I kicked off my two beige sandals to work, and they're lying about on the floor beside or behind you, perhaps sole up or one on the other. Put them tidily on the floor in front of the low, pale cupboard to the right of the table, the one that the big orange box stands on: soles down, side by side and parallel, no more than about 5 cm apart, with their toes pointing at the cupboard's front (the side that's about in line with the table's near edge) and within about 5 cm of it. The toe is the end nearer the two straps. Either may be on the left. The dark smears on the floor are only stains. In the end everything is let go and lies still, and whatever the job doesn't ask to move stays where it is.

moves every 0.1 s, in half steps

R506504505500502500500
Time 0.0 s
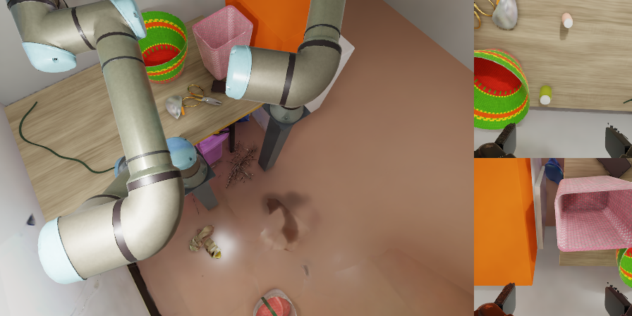C570 R518638484474587541416500446088 L383637392471587540419500442088

R526512519497510500500
R559526538493522500500
R596542559487534500500
R630558569484546501500
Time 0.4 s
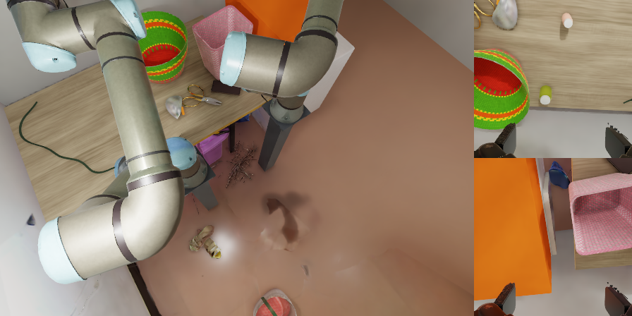C570 R529643491480589540409498459088 L383637392471587540419500442088

R664572571482556504500
R696586565479566505500
R728600549476572505500
R751612524475578507500
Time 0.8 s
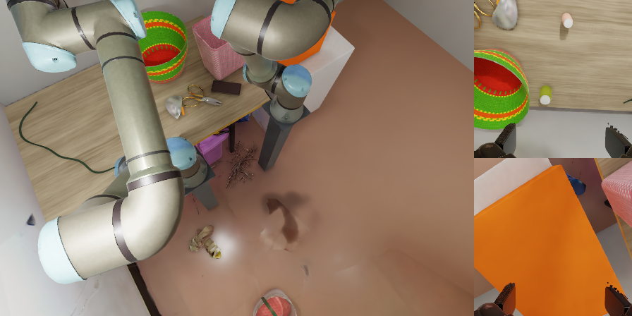C570 R566659502493594533400492500088 L383637392471587540419500442088

R770622491474584508500
R778630454474590508500
R777640414473594510500
R674592432484560508500
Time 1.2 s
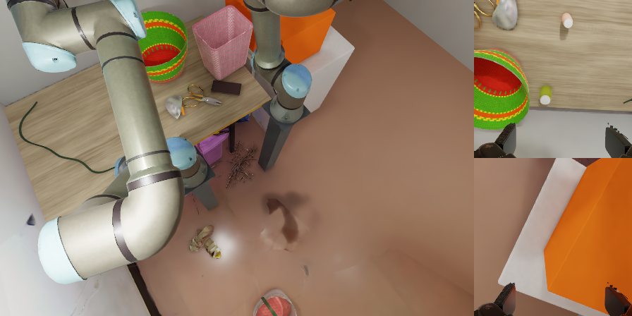C570 R615682493502598519416492554088 L383637392471587540419500442088

R666594406483562510500
R676608369482570511500
R655598381483562510500
R631598363486560509500
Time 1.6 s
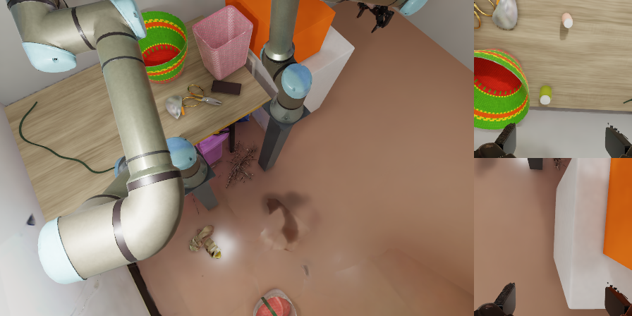C570 R643699474502600508443494582088 L383637392471587540419500442088

R626610330483570510500
R609596346484562511500
R582592339486558512500
R568600317485564514500
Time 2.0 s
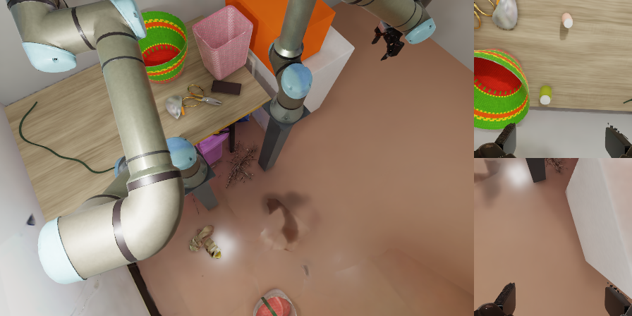C570 R661716445496600499479500598088 L383637392471587540419500442088

R573636246480586517500
R536626260481580516500
R505616278484574515500
R483604301485568517500
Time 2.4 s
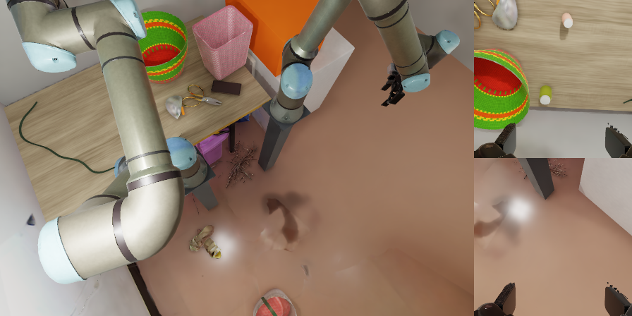C570 R668736406486599492523511597088 L383637392471587540419500442088

R468590327488558516500
R461576357490548513500
R460560389493540510500
R467544421494530508500
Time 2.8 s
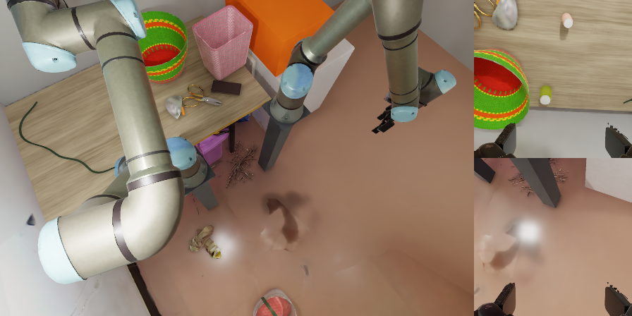C570 R662752376474596493554521582088 L383637392471587540419500442088

R477526453496518505500
R490512480499508502500
R496504495
hold
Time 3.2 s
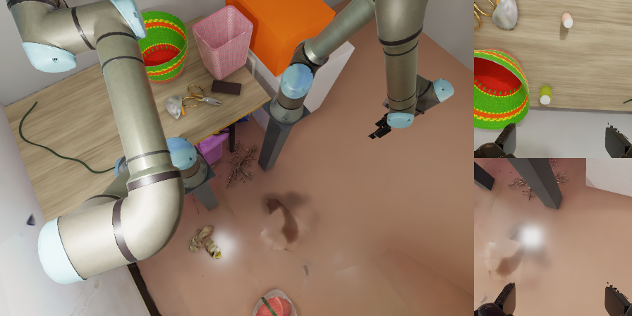C570 R660754372472596493558522578088 L383637391471587540419500442088

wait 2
L497502498
L486506495498494499500
L473512490497488498500
L457520483495482496500
L441526472495478496500
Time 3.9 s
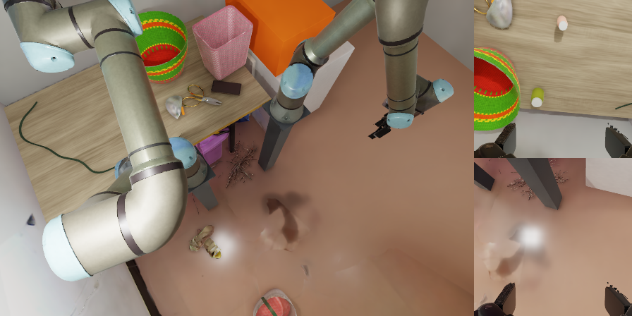C570 R660754372472596493558522578088 L379639390470588537422500437088

L429534462496472495500
L417544451496466492500
L408552437493460490500
L399558421491456488500
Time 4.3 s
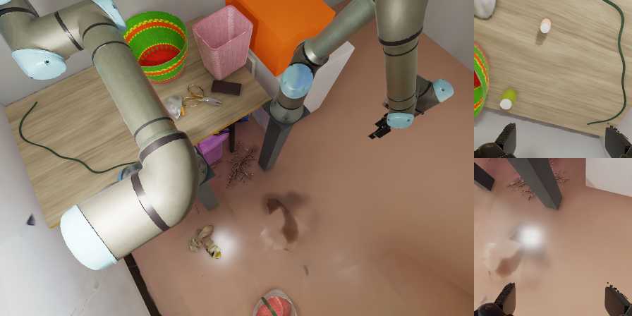C570 R660754372472596493558522578088 L362647379467591526440501420088

L393566403491452488500
L391570385494448488500
L392580363495444486500
L400586342495440484500
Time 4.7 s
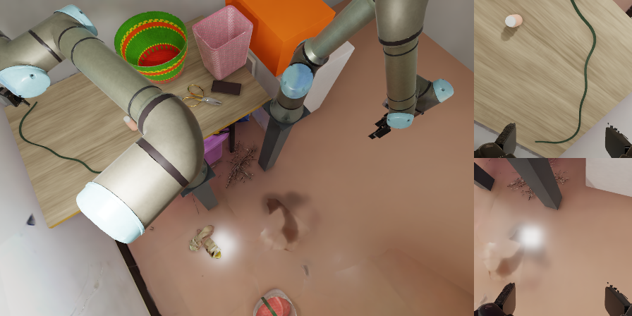C570 R660754372472596493558522578088 L345659361468594513465501406088

L408594322495438484500
L423598304496436482500
L442602286499436482500
L464608269500434480500
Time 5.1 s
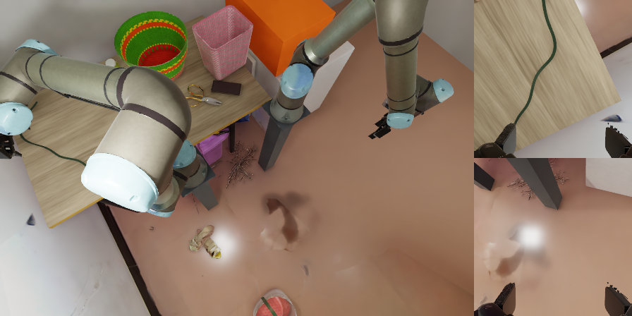C570 R660754372472596493558522578088 L329679321478598498510500400088

L488614260501432481500
L515616255501430481500
L543618253503430482500
L571618259506432482500
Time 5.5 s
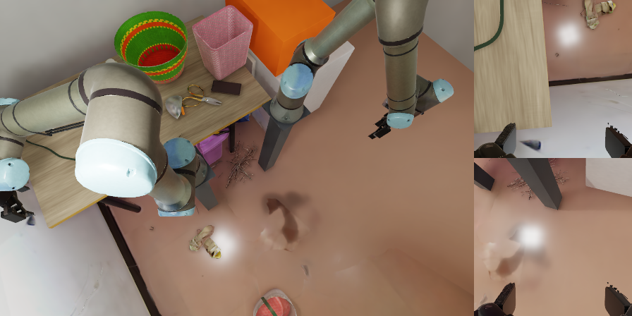C570 R660754372472596493558522578088 L331697282491599492546497411088

L600620268507432483500
L623618283509432484500
L644618298509434484500
L660614320511436486500
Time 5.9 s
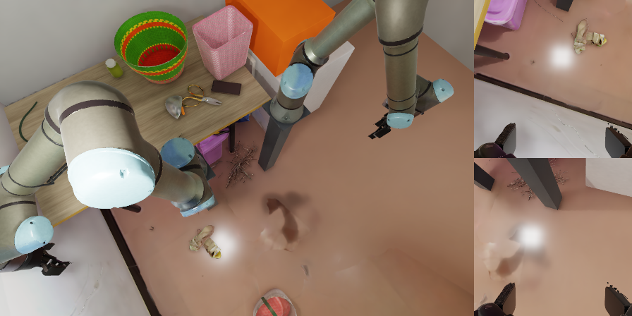C570 R660754372472596493558522578088 L351718241504600496579495439088

L674612342512438487500
L681606366511440488500
L684600390513444490500
L679594413512448491500
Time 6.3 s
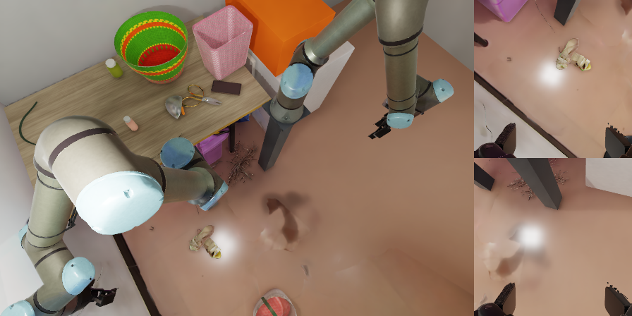C570 R660754372472596493558522578088 L388740213512599508597491476088

L673588434510450493500
L660578452509454494500
L648570468509460494500
L629560481511466496500
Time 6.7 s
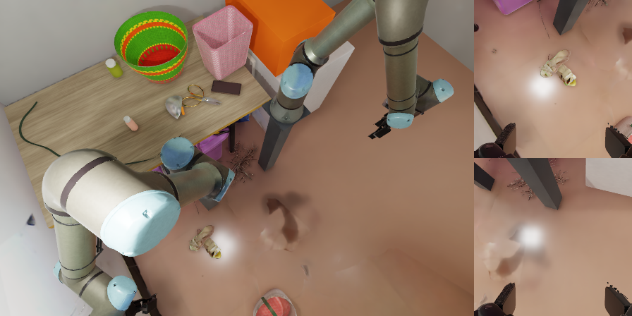C570 R660754372472596493558522578088 L417754204512598517599487503088

L609552491508470496500
L585540496507476498500
L564530498503482500500
L537518500503490500500
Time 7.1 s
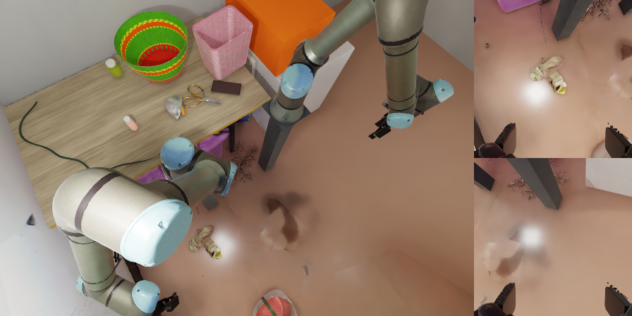C570 R660754372472596493558522578088 L432761203510597523598486517088

L516508499
L503502500
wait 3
L500504500
L495510496500496500500
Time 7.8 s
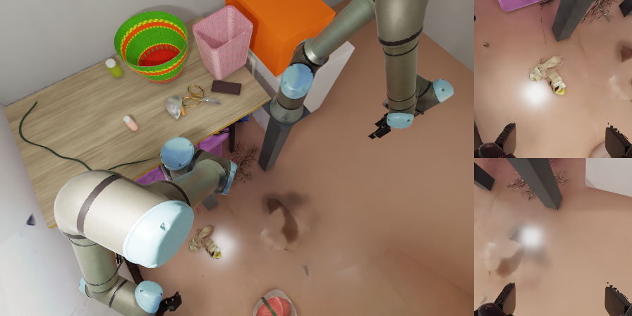C570 R660754372472596493558522578088 L433762203510597523597485518088

L490520493500492497500
L484530488501486496500
L479542485500482493500
L474554481499478492500
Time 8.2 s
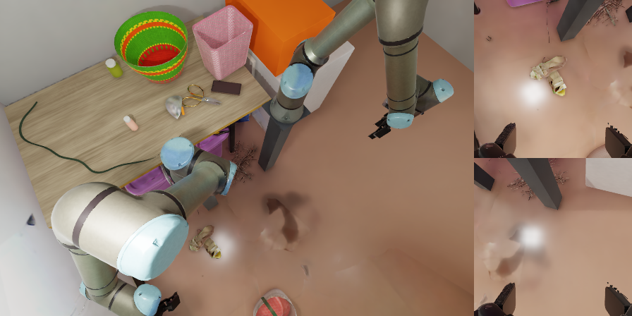C570 R660754372472596493558522578088 L430768201511596524595482527088

L470564480500474490500
L468576479500470487500
L465586479500466487500
L463598483499464484500
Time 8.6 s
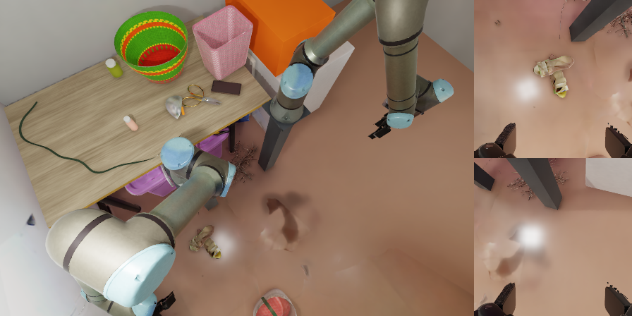C570 R660754372472596493558522578088 L424782197514595526586475545088

L461608486499460484500
L460620490499458482500
L462628497497456480500
L463636503495456479500
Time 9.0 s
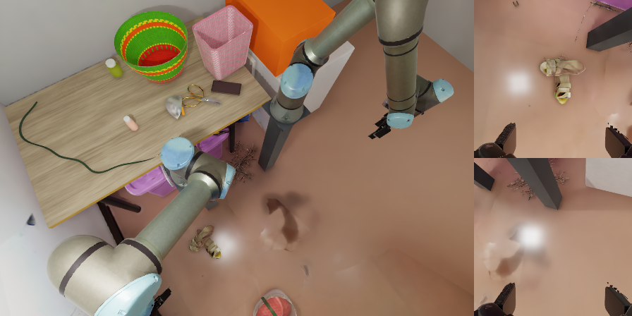C570 R660754372472596493558522578088 L418804196517594530568467566088

L467644511495454479500
L471652519494452478500
L477656528495452476500
L481660536493452475500
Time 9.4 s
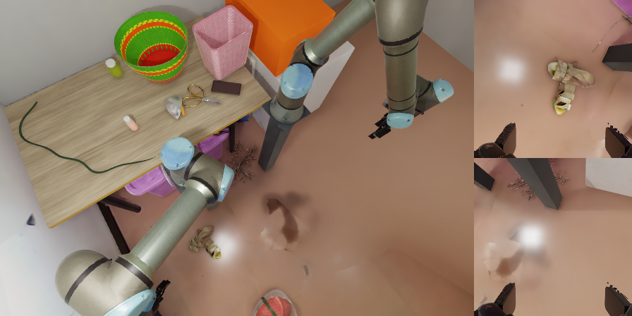C570 R660754372472596493558522578088 L413832199521592532539462584088

L488664543493452475500
L495664554492452474500
L502664561490452473500
L510660567490454473500
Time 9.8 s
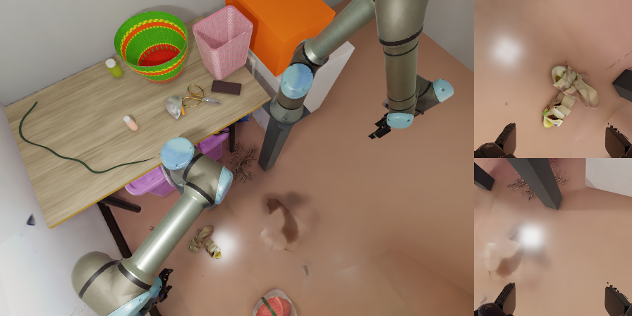C570 R660754372472596493558522578088 L412862209526590535506463593088

L518656573489454474500
L526650579489456474500
L530642584487456473500
L536636586487458473500
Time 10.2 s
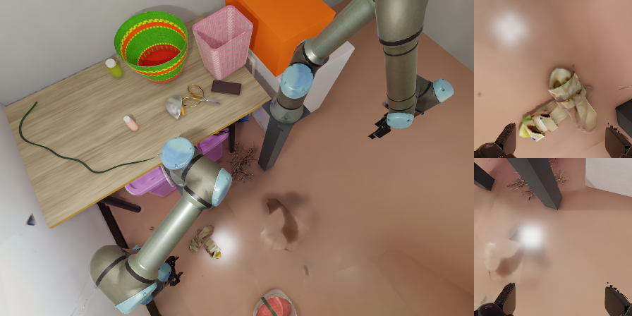C570 R660754372472596493558522578088 L416886221530588536477470593088

L541626585488460476500
L547618584489464477500
L548606583488466479500
L549596581488470479500
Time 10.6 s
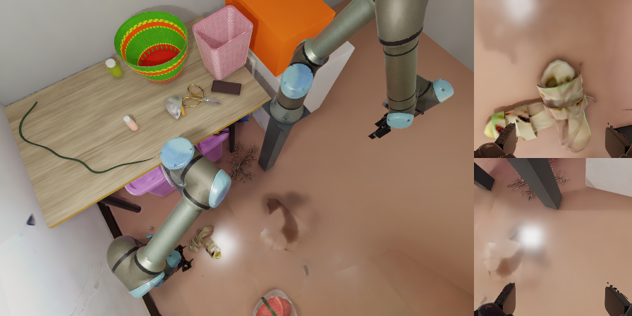C570 R660754372472596493558522578088 L424908237535586538452482586088

L549584576489472482500
L546574569490476483500
L542562561491478486500
L536550552492482487500
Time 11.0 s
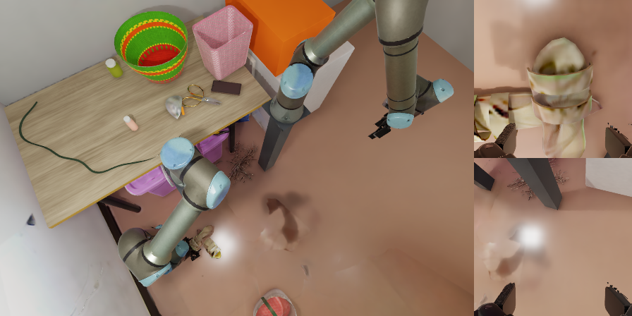C570 R660754372472596493558522578088 L433922250538584538437494577088

L532540541493486490500
L523528529496490492500
L514516518498494496500
L505506506
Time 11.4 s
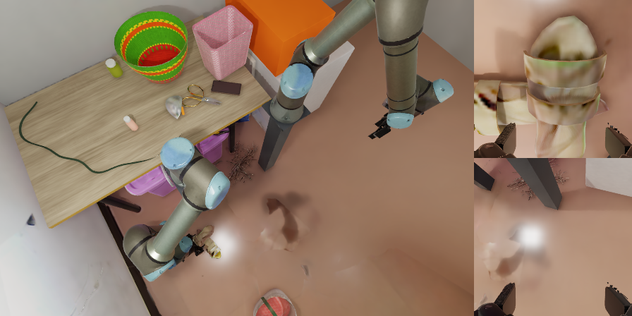C570 R660754372472596493558522578088 L438928256540583538431500572088

hold
hold
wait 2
L502510507497500500500
L506518512
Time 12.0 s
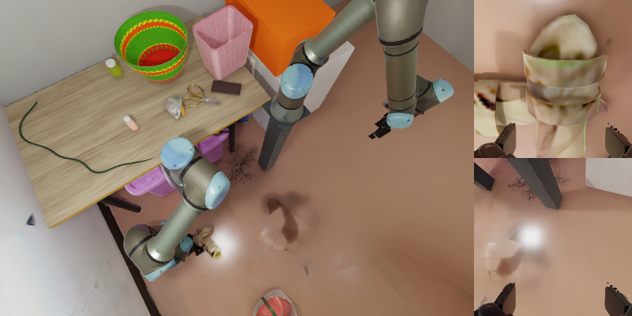C570 R660754372472596493558522578088 L438929257539584538431500572088

L507524515496500502500
L508524513498498503500
L509524512496498505500
L509524512
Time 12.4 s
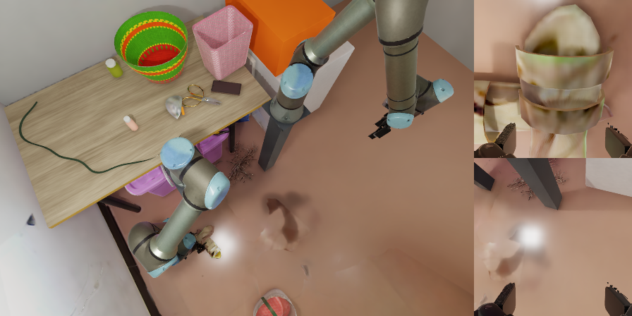C570 R660754372472596493558522578088 L440933259537585536430500571088

L510524510
L508524509
L508522509
L507518508
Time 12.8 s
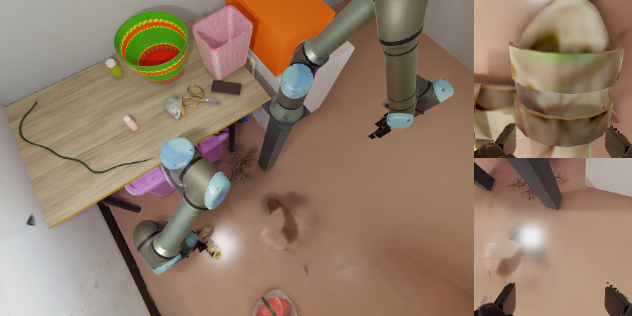C570 R660754372472596493558522578088 L441937261537586536430500571088

L505514506
L504510505
L503508502499500502492
L503506502499500502492
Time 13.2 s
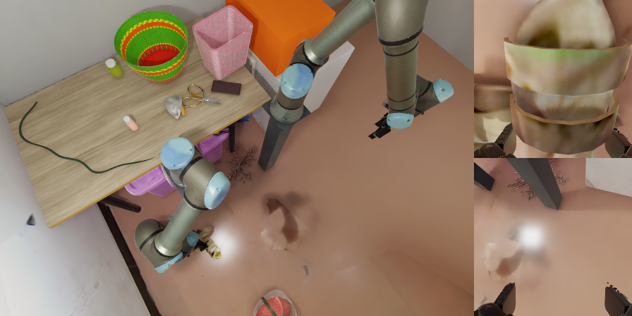C570 R660754372472596493558522578088 L442939262537586536430500571084

L500502500499500502485
L500498500500500500493
L498496499500500500487
L497494498500500500494
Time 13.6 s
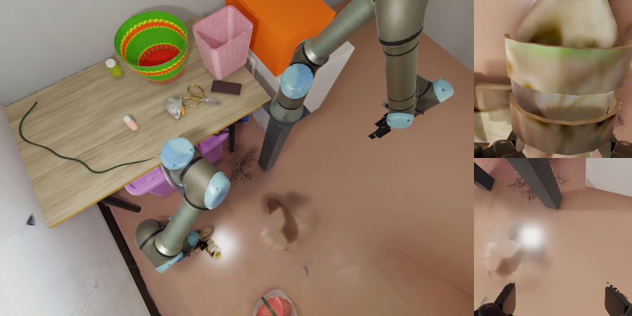C570 R660754372472596493558522578088 L443939262537586536430500571071

L497494498500500500488
L497494498500500500491
L497496498500500500484
L497496498500500500484
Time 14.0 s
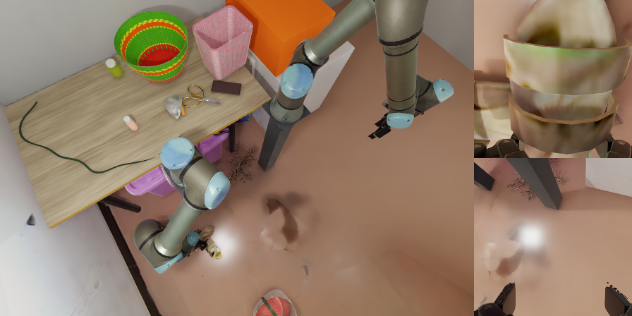C570 R660754372472596493558522578088 L443938262537586536430500571068

L497494498499500502460
L497492498499500502460
L498488496499500502460
L498486496
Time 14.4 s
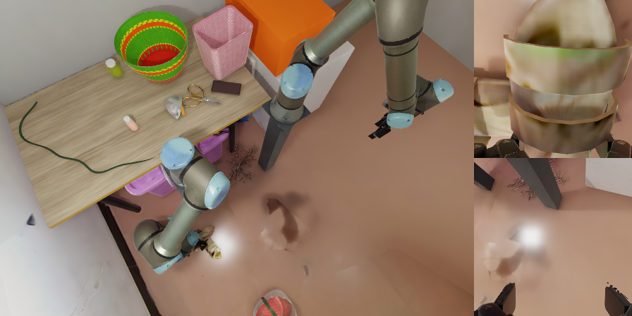C570 R660754372472596493558522578088 L443937262536586536430500571068

L498476496
L495470496
L495478496
L497478498
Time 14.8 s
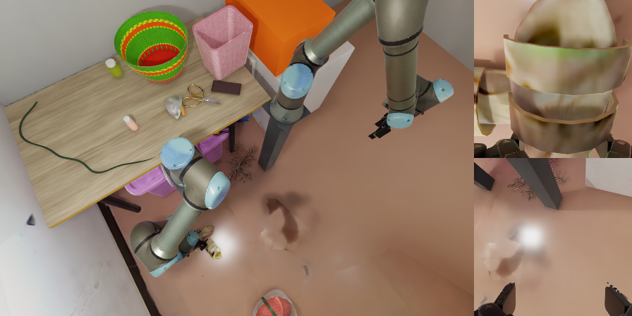C570 R660754372472596493558522578088 L443933262536586536430500571068

L497476498
L497478498
L496478495
L497474498
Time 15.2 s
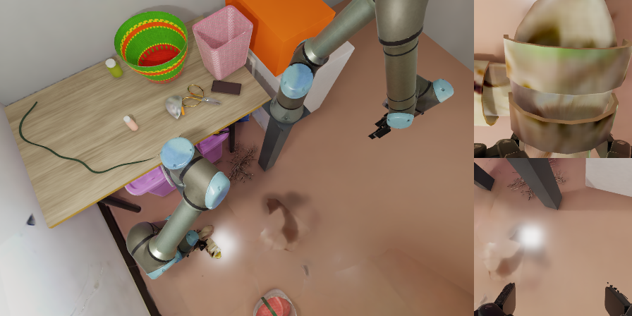C570 R660754372472596493558522578088 L443930262536586536430500571068

L497476498
L495478496
L496474495
L498478496
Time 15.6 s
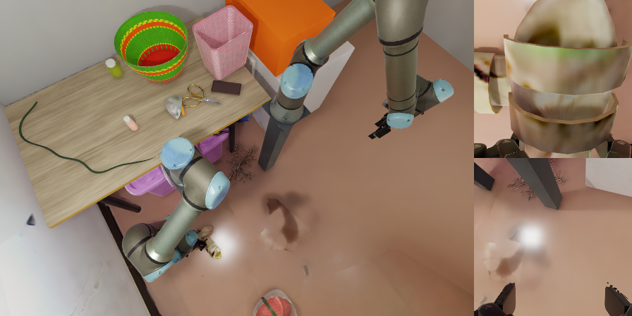C570 R660754372472596493558522578088 L443925262536586536430500571068

L497490498
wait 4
L500498497
L501498496500502500490
L504496495503502502490
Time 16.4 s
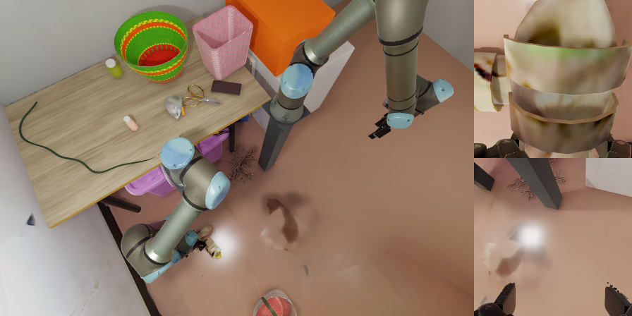C570 R660754372472596493558522578088 L443923262536586536430499572068

L506494492504504505490
L508492489505502506490
L510490487506504509490
L513488485507504510490
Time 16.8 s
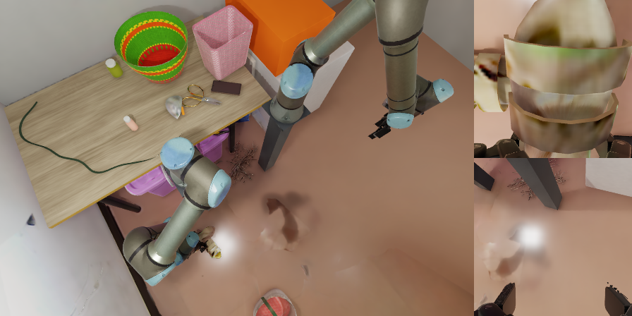C570 R660754372472596493558522578088 L444922260534586538431495573068

L515486483508506513490
L519484481507506515490
L521484478508506516490
L525482476509508519490
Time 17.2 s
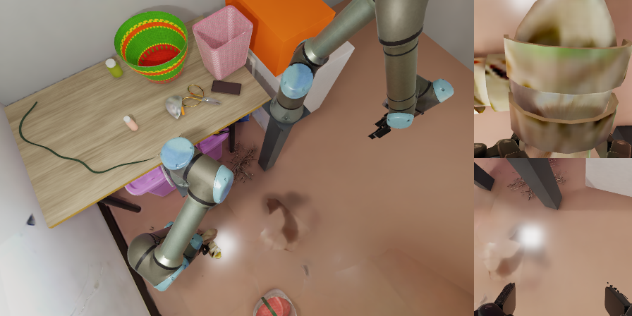C570 R660754372472596493558522578088 L448919257527587541436484575068

L528480476509508519490
L532476477506510522490
L538476476506510522490
L542474474507510525490
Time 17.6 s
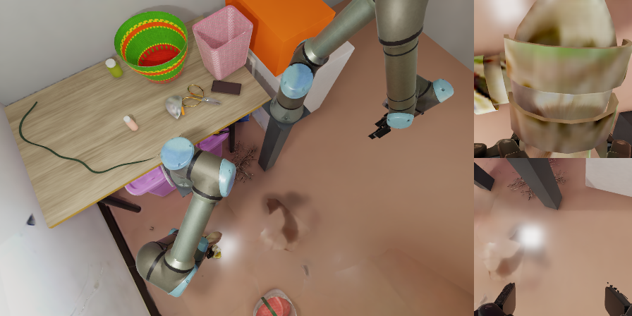C570 R660754372472596493558522578088 L454915253517588544444472578068

L546474474505510526490
L552472476504512528490
L557470477501512528490
L561468478499512529490
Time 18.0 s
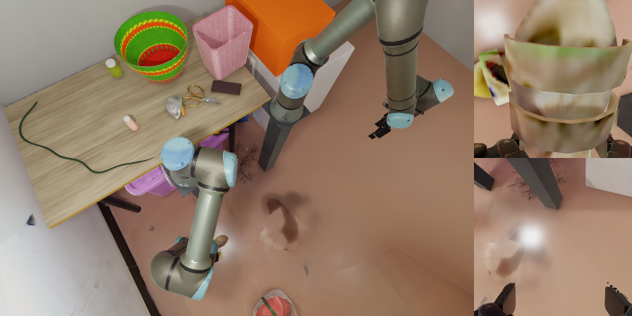C570 R660754372472596493558522578088 L464910249505589545456462581068

L564466480496512529490
L570466482496514529490
L575464486493516530490
L579464491491516528490
